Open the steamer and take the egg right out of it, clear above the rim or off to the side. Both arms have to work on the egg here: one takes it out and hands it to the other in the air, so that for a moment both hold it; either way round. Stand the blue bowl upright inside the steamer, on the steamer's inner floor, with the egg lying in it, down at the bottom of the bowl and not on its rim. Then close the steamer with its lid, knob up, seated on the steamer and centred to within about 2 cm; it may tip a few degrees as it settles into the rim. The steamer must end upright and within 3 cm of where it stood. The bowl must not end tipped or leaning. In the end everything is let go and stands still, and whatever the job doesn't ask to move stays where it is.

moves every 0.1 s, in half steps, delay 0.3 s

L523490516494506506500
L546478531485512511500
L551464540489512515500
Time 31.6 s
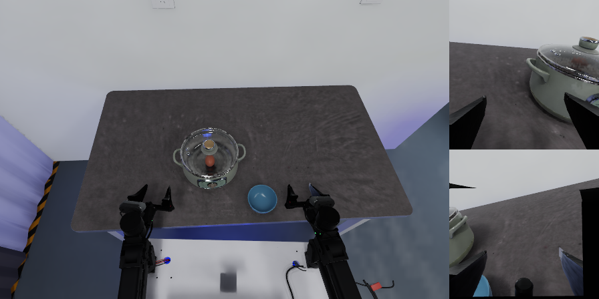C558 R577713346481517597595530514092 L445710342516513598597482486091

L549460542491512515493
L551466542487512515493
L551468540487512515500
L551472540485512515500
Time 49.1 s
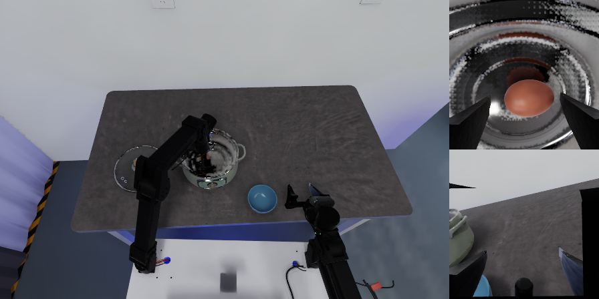C558 R577713346481517597595530514092 L489724380504600506492494600081

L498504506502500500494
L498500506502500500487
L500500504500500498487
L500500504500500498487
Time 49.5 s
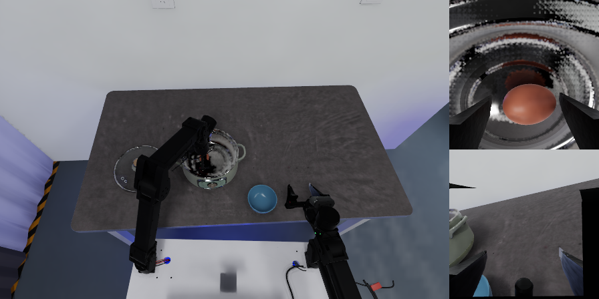C558 R577713346481517597595530514092 L489726381504600507492494599076

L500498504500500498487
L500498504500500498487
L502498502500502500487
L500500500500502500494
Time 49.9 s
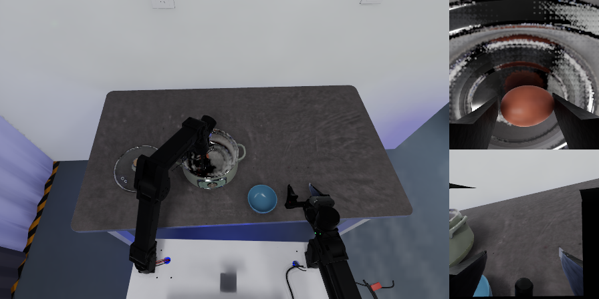C558 R577713346481517597595530514092 L488726381504600507492494599057

L500500498500500500494
L500498498500500500494
L500498500500500500504
hold
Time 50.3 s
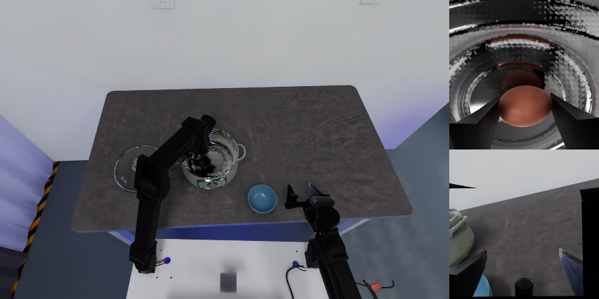C558 R577713346481517597595530514092 L489726381504600507492494599057

hold
L500470494
L501440490
L501420486
L501446488
L505464486510506495500
L509468485521512489500
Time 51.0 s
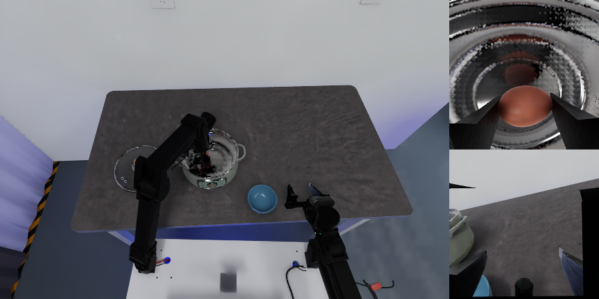C558 R577713346481517597595530514092 L489717380504600507493493599057

L519460487531520484500
L523464492535522482500
L527470492535522480500
L528470494537522481500
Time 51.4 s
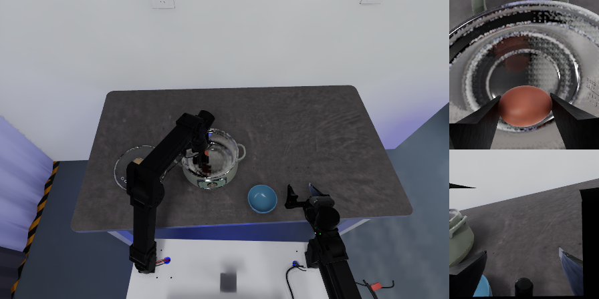C558 R577713346481517597595530514092 L489711376508599514497487599057

L529468492537524481500
L531466490537524481500
R472486502506486498500 L531464490537522481500
R446470502510470499500 L533462488537522481500
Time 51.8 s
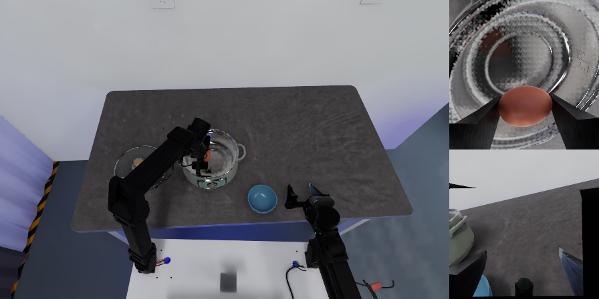C558 R577713346481517597595530514092 L492707372522593531507467594057

R456470503510474499500 L524470496527516486500
R452464503514474499494 L524468496527516486500
R440462504514468499494 L527466488531518484500
R454464503512474499500 L523468492525514488500
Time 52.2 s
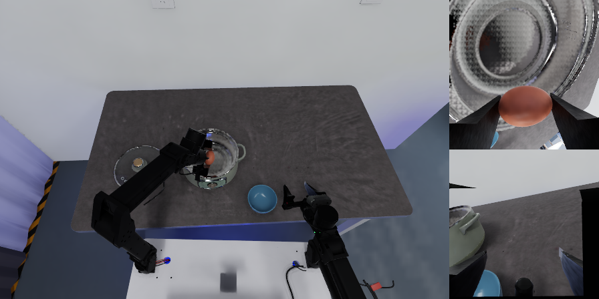C558 R571710345469515594592529526092 L497702368537581545515447583057

R452460503514474499500 L525464494527514486500
R440460502516468499500 L525464488533518484500
R454466501514474499500 L523468492527514486500
R452460501516474499494 L520466497529516486500
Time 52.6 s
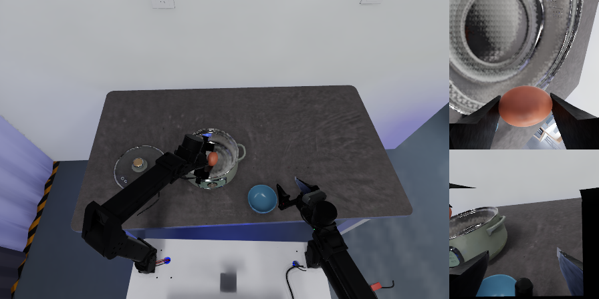C558 R562706346454511588587526542086 L499699365546572552518435574057

R440460502514468499494 L521468493531518484500
R454466501512474501500 L516470495525514486500
R454464501514474501500 L518464495529514484500
R442462500514468499500 L521464491533518482500
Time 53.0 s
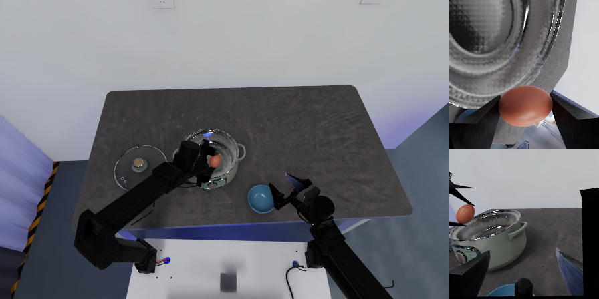C558 R552701346438506578577522560081 L502697361557560556519424562057

R454468499512474499500 L519468493527516486500
R452466499514472499494 L519462493529516486500
R440464500514466499494 L519460489535518482500
R454470499512474499500 L515464493529514486500
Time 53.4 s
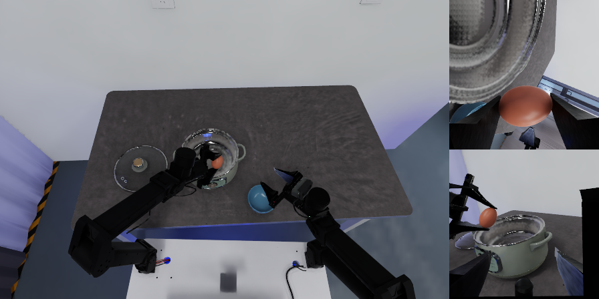C558 R543695346425501566566518573081 L505694359566548558518415550057

R454468497512474499500 L517460491531516484500
R446470498512470499500 L517460489533516482500
R454476499510474501500 L515464489527514486500
R462478497510478499493 L515462491527512488500
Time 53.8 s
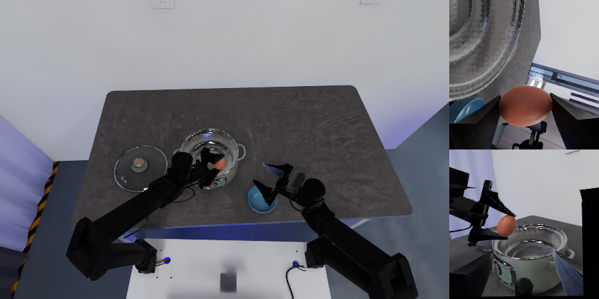C558 R535690347415498553552512584075 L507692357574534558515408536057

R464480497508480499493 L513466491525512488500
R466482498508480499500 L513470489523512488500
R472488498506484498500 L511470491521512489500
R478488498504486500500 L509472493519508491500
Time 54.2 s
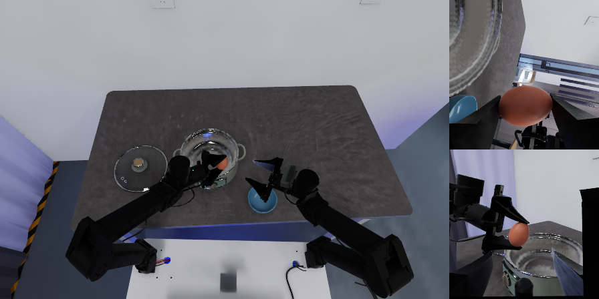C558 R528686347409496540540507591071 L509689356580524556512404525057

R486494499502492500500 L504476496515506493500
R494498500 L506478494517506493500
L509476491519508491500
L511472489521510489500
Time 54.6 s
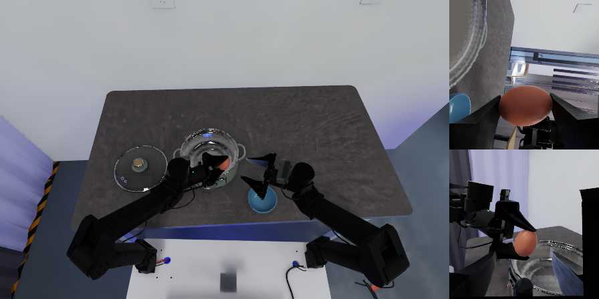C558 R523683347405495531531504595069 L510687354584516553508402516057

L511470487523512490500
L511470487523512490500
L507476490517508493500
L502480494512504495500
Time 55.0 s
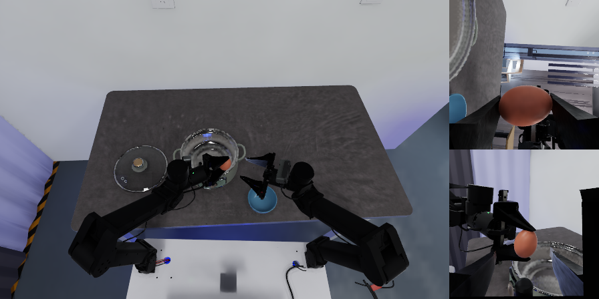C558 R523683347405495531530504595069 L511686353586510550505401510057

L502484496508502497500
L502484498508502497500
L502484498508502497500
L500484498508502497500
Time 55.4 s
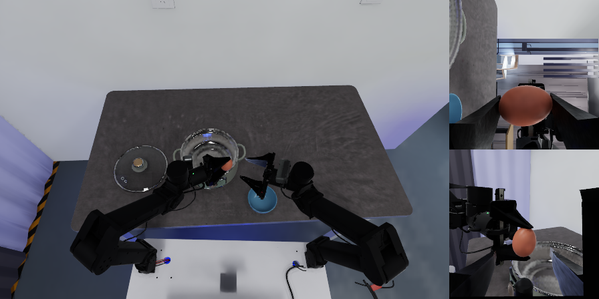C558 R523683347405495530530504595069 L512685352588505548503400505057

L500488498506502498500
L500492498
L500494500
hold
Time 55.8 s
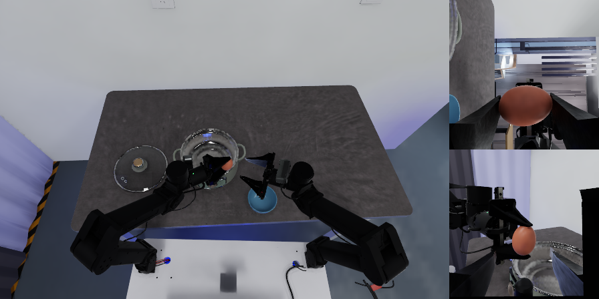C558 R522683347405495530530504595069 L513684352588503547502400502057

hold
hold
hold
R473504508
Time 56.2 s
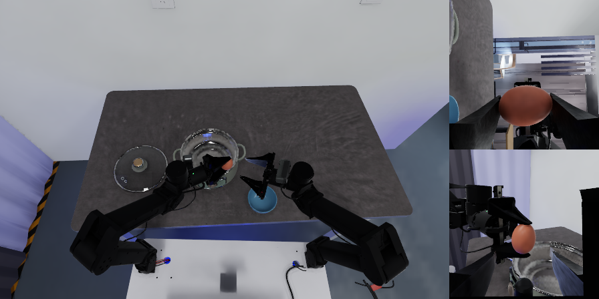C558 R522683347405495530530504595069 L513683352588503547502400502057

R451506515
R449502518
R459498517
R477498512
R481498511
R479496511
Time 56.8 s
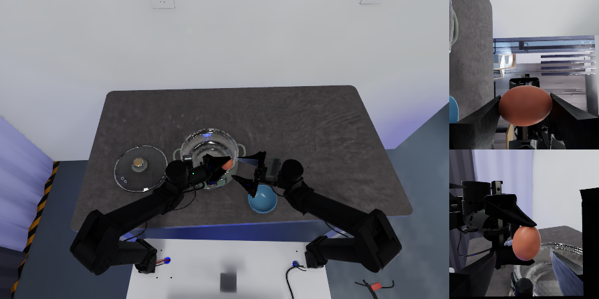C558 R514685348404496529528505596069 L513683352588503547502400501057

R479496511
R483498509
R485498507
R485498507
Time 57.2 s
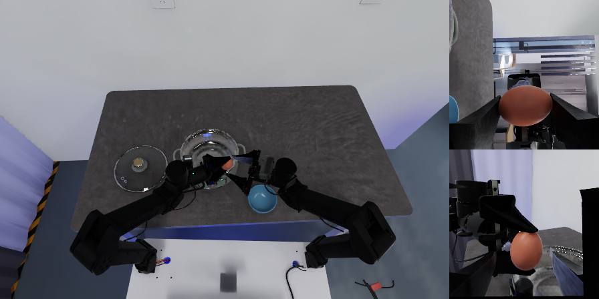C558 R509685350404496529529504596069 L513683352588503547502400501057

R487496507
R487498507
R494498506502502500494
R498498504502502500494
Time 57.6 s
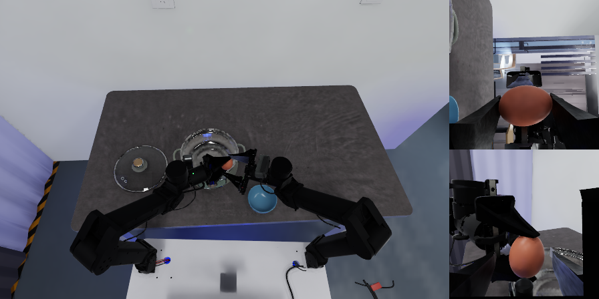C558 R507685351404496529529504596069 L513683352588503547502400501057

R500498504502502500487
R500500502500502500487
R500500502500502500487
R500500502500502500487
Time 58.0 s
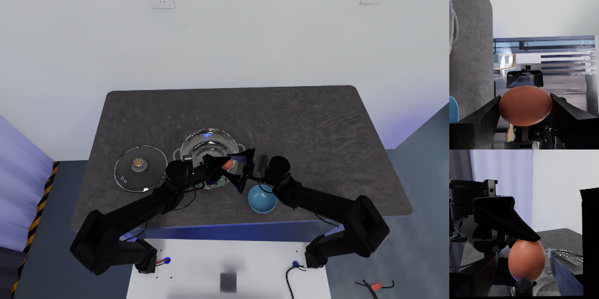C558 R506685351404495529529504596059 L513683352588503547502400501057

R500500502500500500487
R500500500500500500487
R500500498500498500487
R500500498500498500494
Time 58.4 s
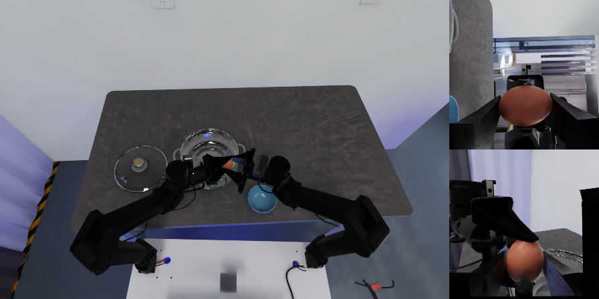C558 R506685352405495530530504595043 L513683352588503547502400501057

R500500498500498500494
R500500498500498500494
R500500498500498500504
hold
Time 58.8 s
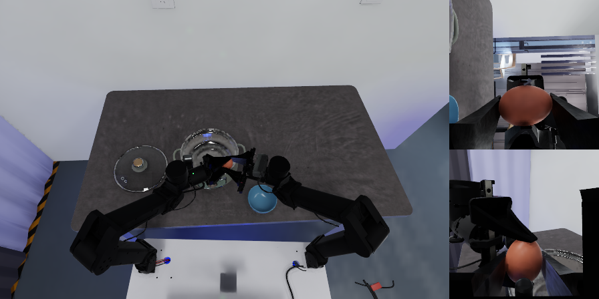C558 R506685352405495531530503595041 L513683352589503546502400501057

hold
L500500502500498500523
L500500500500498498523
L500500500500500498515
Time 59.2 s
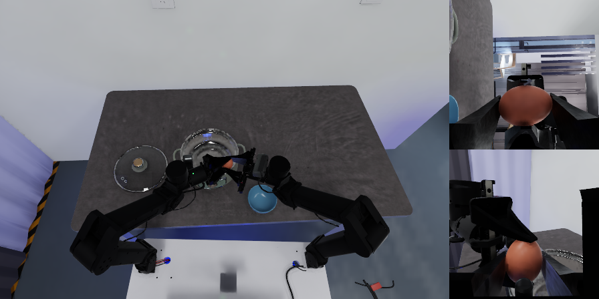C558 R506685352405495530530503595041 L513683352589503546502400501057

R500500504
R502500504 L500506498
L500504498
hold
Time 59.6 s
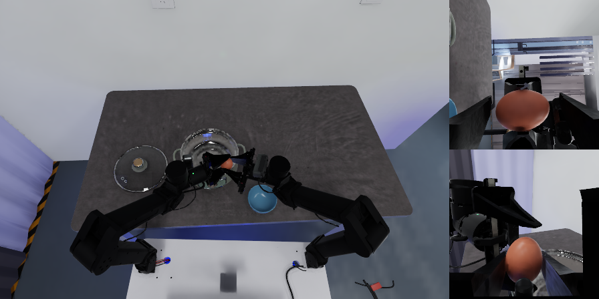C558 R506685351404496528528504596041 L513682352588501547501400500079

R528506494498502498500 L477502486500502504500
R555512484496502496500 L452504473501504508500
R558514480496500494500 L452504469503504508500
R544520479491502481500 L472510476507512519500
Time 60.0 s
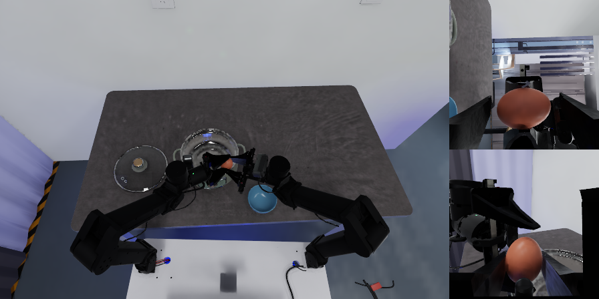C558 R507685352405496530530504595041 L511683351588502547502400502079

R537528481484504471500 L485510483512518529500
R537538485481506463500 L491510485515522537494
R537546489479508460500 L493512485515522537494
R537548487479508460500 L495514486515522539493
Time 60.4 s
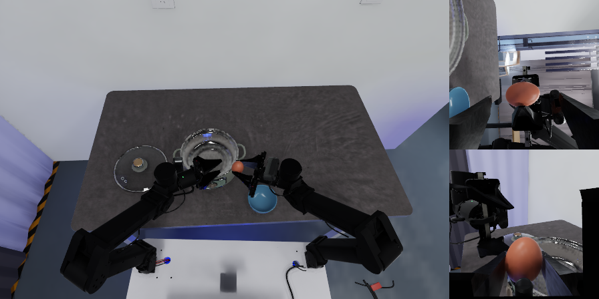C558 R517687348406506532532505594041 L504683347590509542512401497079

R539548485481508461500 L497514484515522539500
R541548483481508461500 L497516484515522539495
R545548483481508461500 L495518484515522537500
R547550483481508463500 L495516484515522537495
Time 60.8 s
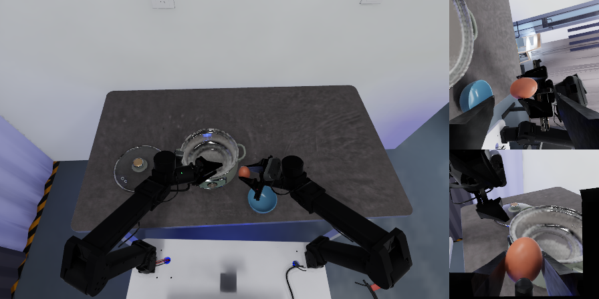C558 R524695346412533535539508592041 L502684346591527532533407486071

R547550481481506463500 L495514486517522539500
R541542483481506463500 L495514486517522539495
R535536484481506463500 L495514488517522539500
R533534484481508463500 L493514487515522539495
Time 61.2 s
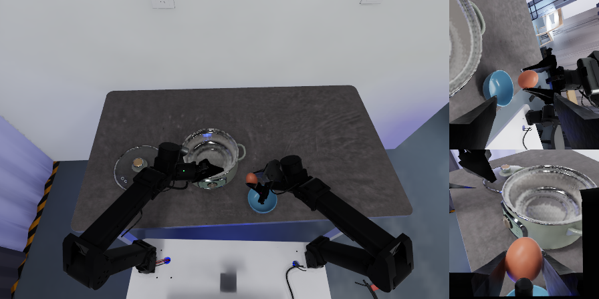C558 R533703343426558533546509588041 L501686344586545523550418472065

R533534484481508463500 L493512489515522539500
R535534484481508463500 L491512487515522539495
R537534485481508463500 L491512487515522537500
R535532484480508465500 L491512489516522535495
